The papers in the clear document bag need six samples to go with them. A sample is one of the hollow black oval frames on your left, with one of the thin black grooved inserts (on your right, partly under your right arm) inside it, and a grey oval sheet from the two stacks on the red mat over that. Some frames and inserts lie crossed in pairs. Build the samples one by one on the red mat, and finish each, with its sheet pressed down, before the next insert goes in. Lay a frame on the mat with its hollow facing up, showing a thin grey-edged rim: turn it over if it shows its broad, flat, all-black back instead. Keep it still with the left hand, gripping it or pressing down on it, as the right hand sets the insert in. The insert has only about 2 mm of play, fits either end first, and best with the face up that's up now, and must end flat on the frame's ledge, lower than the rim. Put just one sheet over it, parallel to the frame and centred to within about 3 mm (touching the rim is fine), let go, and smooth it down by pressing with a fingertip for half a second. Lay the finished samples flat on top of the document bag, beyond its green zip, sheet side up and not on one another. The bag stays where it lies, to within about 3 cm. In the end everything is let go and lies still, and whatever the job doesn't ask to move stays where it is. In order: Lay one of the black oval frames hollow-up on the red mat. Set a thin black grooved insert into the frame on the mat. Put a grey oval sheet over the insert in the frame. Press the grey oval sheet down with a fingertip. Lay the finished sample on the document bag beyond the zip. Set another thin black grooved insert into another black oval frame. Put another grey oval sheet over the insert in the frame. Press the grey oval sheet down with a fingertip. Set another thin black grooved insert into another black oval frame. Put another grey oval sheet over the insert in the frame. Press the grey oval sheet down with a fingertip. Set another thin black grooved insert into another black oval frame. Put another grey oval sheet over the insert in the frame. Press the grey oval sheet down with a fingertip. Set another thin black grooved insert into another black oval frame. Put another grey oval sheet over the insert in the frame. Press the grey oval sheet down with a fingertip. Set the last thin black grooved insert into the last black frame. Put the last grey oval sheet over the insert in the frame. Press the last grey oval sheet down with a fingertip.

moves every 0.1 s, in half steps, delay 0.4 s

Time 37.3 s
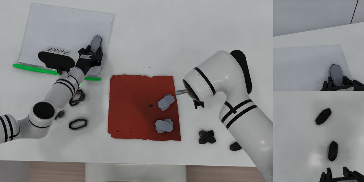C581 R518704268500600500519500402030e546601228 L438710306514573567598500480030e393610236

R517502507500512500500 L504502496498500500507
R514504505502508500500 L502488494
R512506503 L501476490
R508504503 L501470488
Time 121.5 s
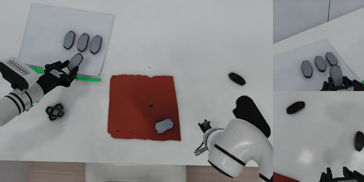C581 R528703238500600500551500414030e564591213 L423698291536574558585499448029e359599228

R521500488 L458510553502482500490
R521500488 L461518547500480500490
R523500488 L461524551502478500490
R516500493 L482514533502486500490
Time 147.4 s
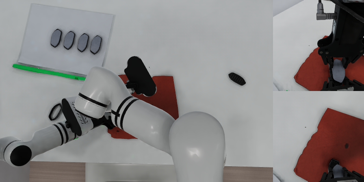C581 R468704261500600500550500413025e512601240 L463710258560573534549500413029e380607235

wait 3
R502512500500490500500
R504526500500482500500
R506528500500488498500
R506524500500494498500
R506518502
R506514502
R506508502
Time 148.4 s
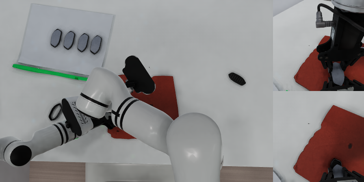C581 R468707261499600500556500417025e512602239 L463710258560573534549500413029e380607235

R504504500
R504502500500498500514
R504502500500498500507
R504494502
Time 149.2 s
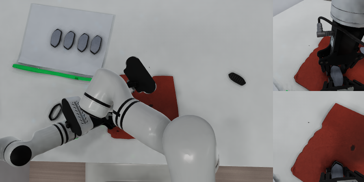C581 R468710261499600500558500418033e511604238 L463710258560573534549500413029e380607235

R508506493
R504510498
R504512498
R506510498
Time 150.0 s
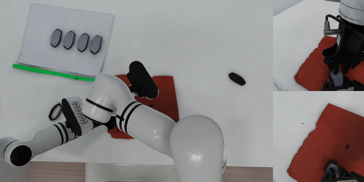C581 R469710258499600500554500416018e513604238 L463710258560573534549500413029e380607235

R506504496
R506504496
R506504496
R506504496
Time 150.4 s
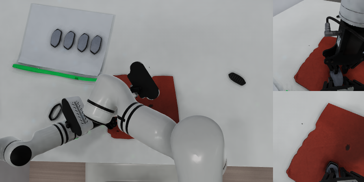C581 R469710258499600500554501416017e513604238 L463710258560573534549500413029e380607235

R506504496
R506504496
R506504496
R506504496
R506504496
R506504496
R508492497
R510480499
R524476506500508498500
R535476514500516500500
R553482518500518500511 L498496498
R564484522502518500511 L498490498
R570488521502516500507 L486480505500492502490
R572490521500514500500 L477468512502486500490
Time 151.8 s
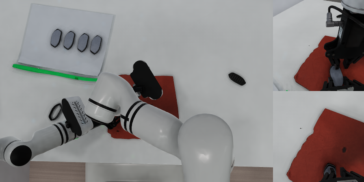C581 R473707259500600500551500414017e517602239 L463710258560573534549500413029e380607235

R559494518500512500500 L479470512502486500504
R559496518500512500500 L467474520500486500500
R563496518500514502500 L458474531500484500490
R562496520502514500500 L456476535502484500490
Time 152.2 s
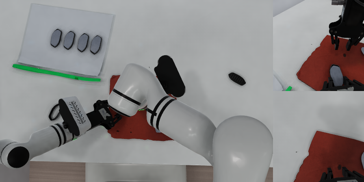C581 R485704263500600501540501408027e527600238 L460707258558573536553500415029e379605237

R557496518502512500500 L454482535502486498504
R553498516500512500500e531504482 L447484542500486498500
R561498518500514500500e529506482 L439484546500484500490
R541500511500510500500 L460488533502490500490
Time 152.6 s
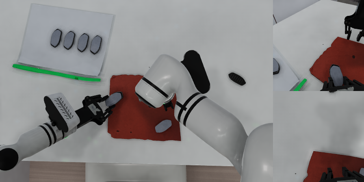C581 R498703267500600501532501405027e535598236 L453703263553574542562500421029e375600237

R539500509500508500500 L462492529500490500504
R541500511500510500500 L454492537500488500500
R553500514502514498500 L441490550502484500490
R533500510500508500500 L460492533500490500490
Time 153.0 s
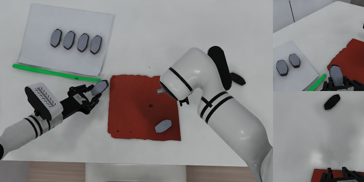C581 R508703270500600501524501403027e541598233 L443700271549573547569500428029e368597235

R529500508500508500500 L460496533500490500504
R535500510500512500500 L453496541500488500500
R541500511500512500500 L441496550502486502490
R529500508502508500500 L462496533500490500490
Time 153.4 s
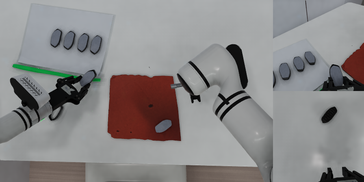C581 R516703272500600502518502402027e544598232 L434698278545573551575500434029e363595233

R524500506502510500500 L462498533500490500504
R526500506500510500500 L453500541500488500500
R533500510500512500500 L441500552502484500490
R524500506500508500500 L462500533502490500490
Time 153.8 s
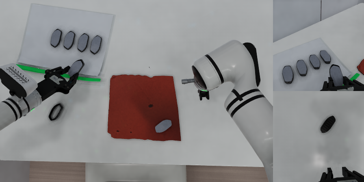C581 R522703274500600502511502401027e545598231 L424698286540573555581500441029e360594231

R520502505500508500500 L462502531500490500504
R520502505500512500500 L455506541500488500500
R526502506502514500500 L443506552502486502490
R516500505502508500500 L464506531500490500490
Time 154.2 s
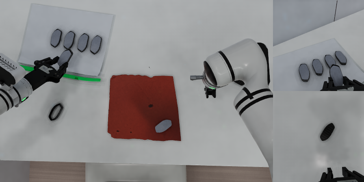C581 R527703275500600502504502400027e546597230 L415698294536573558585500448029e358594229

R520500505500508500500 L468510530500488500504
R523500506500514500500 L459516541500484500500
R522502504500514500500 L461512539500486500490
R518502505500512502500 L466518532500484500490
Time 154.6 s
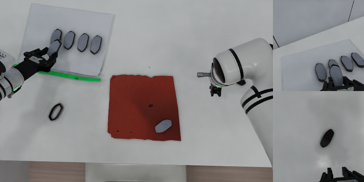C581 R531703277500600503497503400027e547598229 L406699302530573561589500455028e357596228

R522502504500516500500 L466526534500478498504
R524502506502520500500 L474530532500478500500
R520502505502518500500 L484530527500478500490
R518502505500518500500 L497524516502488500490
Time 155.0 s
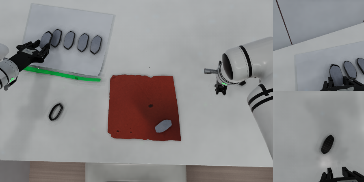C581 R535703278500600503489503401027e547598229 L398702309524573564594500465028e359599228

R518502505500518500500 L503518510502498500504
R516502503500520500500 L502514502
R514502503500518500500 L502510500
R514502505502518502500 L504504500
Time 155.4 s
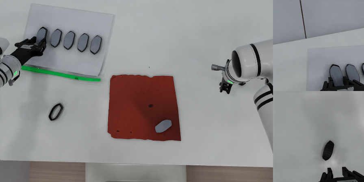C581 R540704279501600504476504403027e547598229 L392708314514574566598500480028e365604229

R514502505502518502500
R518502503500518500500 L502500500500500500514
R518504503500520500500 L502500500500500500509
R512506503500512500500 L502488496500502500505
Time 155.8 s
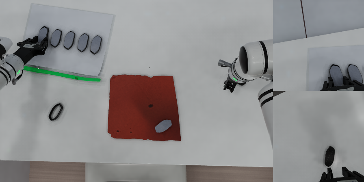C581 R543704280501600504463504407027e547598229 L392710315513573567598500481028e367608228

R512506503 L502474494
R506504504 L497468490
L495472490
L497478488
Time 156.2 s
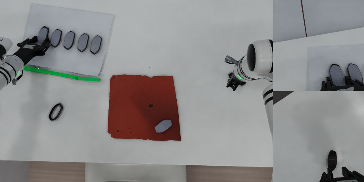C581 R546705280502600504451504413027e546599229 L392710315514574566598500480038e367607228

L495482490
L497486492
L497486492
L497486492
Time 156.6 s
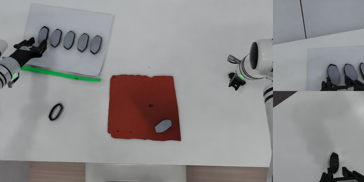C581 R548706281502600504450504413027e545599230 L392705312514574566598500480038e363601230

L498486494
L498490496
L498494498
hold
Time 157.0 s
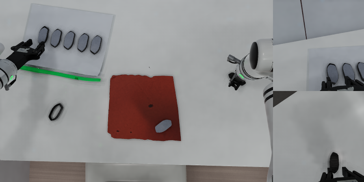C581 R548706281502600504450504413027e545599230 L391703310514574566598500480038e361598230

hold
hold
hold
R512512493 L503488482500502500500
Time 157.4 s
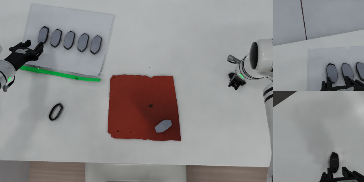C581 R548706281502600504450504413027e545600230 L391701309514573566598500480038e359596229

R523524488 L507478461500506500500
R525528484 L508482439500508500506
R517526489 L505492429500508500506
R510518493 L506498441
R508512495 L506498443500504500500
R504508500 L509498433
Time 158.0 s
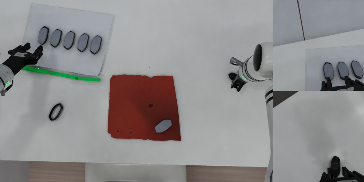C581 R550708280502600504451505413027e544601230 L392698304516573566597500477038e356594228

R502510498 L509504423498504498500
R500506498 L506504447
R500504500 L503504450498502500500
L508502439500504500500
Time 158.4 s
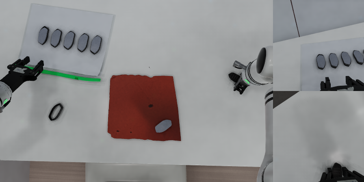C581 R552712279502600504451504413027e542603230 L394697292518573566596501472042e351593222

R500502500e506502496 L511506423498506498500
Re508502493 L504506448
L505506450500502500500
R502502496 L508504439502504500500
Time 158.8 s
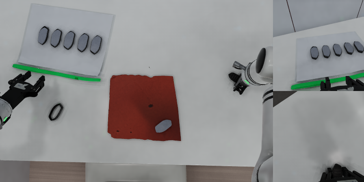C581 R552713278502600504451504413027e541604230 L396697280521573565595500469042e347595216

R504502496 L511512421498504498500
R504502496 L506510445
R502502496e510500495 L507508451498502500500
R502502496e510500495 L509506451500506500500
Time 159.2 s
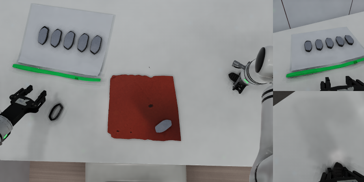C581 R552713279501600505450505413027e540604230 L398698269523573565594501466042e344597208

R502502496 L508510447
R502502496 L504508468
R502502496 L506506476498504498500
R502502496 L506504476500506500500
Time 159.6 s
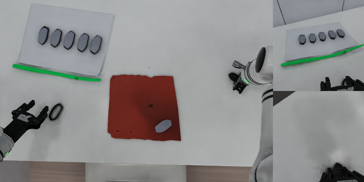C581 R552713279502600505450505413027e540604230 L399699257525573564593501463042e342600201

R502502496 L502508474500506500500
R502502496 L499506484
R502502496 L499506486498504500500
R502502496 L501504486500506500500
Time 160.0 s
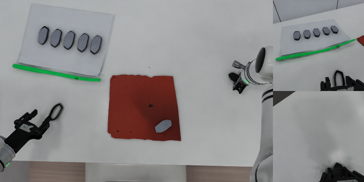C581 R552713279502600505450505413027e540604230 L401700251528573563592500460042e341601196

R502502496 L501504486
R502502496 L499508484
R502502496 L501510486
R502502496 L501510488
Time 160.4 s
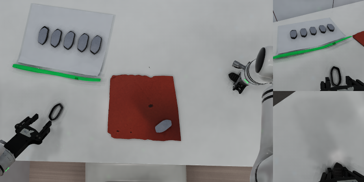C581 R552713279502600505450505413027e540604230 L401701247530573562590500457042e341601194

R502502496 L502506494
R502502496
R502502496
R502502496
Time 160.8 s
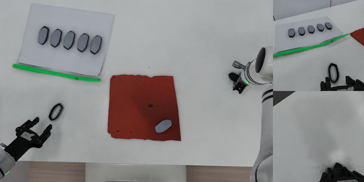C581 R552713279502600505450505413027e540604230 L401702245530573561590500456042e341601192

R502502496
R502502496
R502502496
R502502496
R502502496500500500488 L509512515
R502502496500500500488 L516524533
R504500498500500500492 L521526537
R504500500500500498494 L518526529
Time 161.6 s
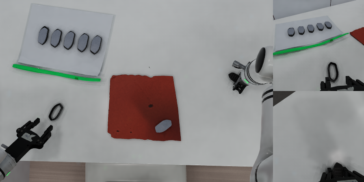C581 R552713279502600505450505413027e541604230 L401703244530573561590500456043e341602192

R504490500500500498494 L511522515
R504482500500498500495 L507516508
R486472499500488500505 L504510504
R468466498500480500500 L502506502
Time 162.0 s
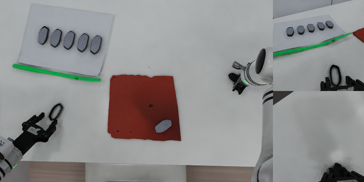C581 R552713279501600504450504413021e542604230 L404708249530573561590500456043e343606194

R441470494500474502500
R433476491500476500500
R447486492500482502500
R447488492500484502500 L502500500498502500479
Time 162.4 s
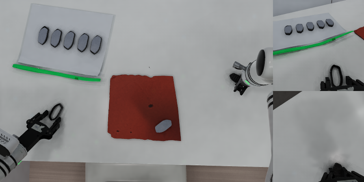C581 R551709278502600504454504411021e546602228 L405711251530573561590500456043e345609195

R443488488500486500500 L502500500498502500479
R427488487500482500500 L500498502500500500486
R427488489500482500500 L500498502500500500492
R423490487498480500500 L500500500500500500492
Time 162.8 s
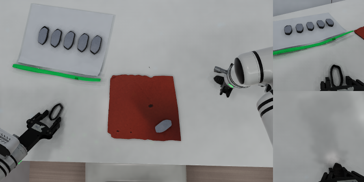C581 R540706276501600504466504406021e549599227 L405711251530573561590500456039e345609195

R427492487498482500500 L500500500500500500492
R427494487500482502500e479514510 L498492500
R427496487500482502500e476516508 L498486500
R421494485500484502500 L500484502
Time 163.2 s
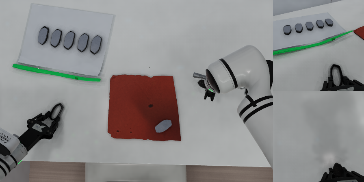C581 R527704273501600504477504403021e548598228 L405711251531573561589500455030e345609195

R423494489500482502500 L510478503500508500490
R425496485498482502500 L522472504500516500490
R429496487500484500500 L524472504500518500490
R427496485500482500500 L542478505500520500490
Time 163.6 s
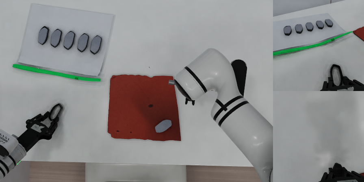C581 R513703271501600503488503401021e543600230 L405709250531573561589499455030e344607196

R425498485500480500500 L561482506500522500490
R439498488500484500500 L559484506500518498490
R453498489498486500500 L563490508500516498490
R461500493500486500500 L571496507500516500490
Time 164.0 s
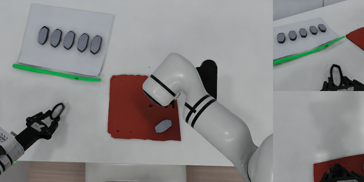C581 R498702268500600503500503400021e536601234 L409704251536573557585500447030e343603200

R457500491500484500500 L581494508502518498490
R472498494500488500500 L555494506502512498490
R478498496500490500500 L551500507500512500490
R478500496500488500500 L563506506500516500490
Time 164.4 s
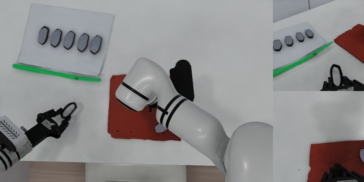C581 R487702265500600502511502401021e529602236 L420702253543574552577500437030e346603208

R470500494498486500500 L579502511502518498490
R480500495498490500500 L552502504500512500490
R482500495500490502500e488508497 L552504504500514500490
R480500495500486500500e486508497 L563510506500518500490
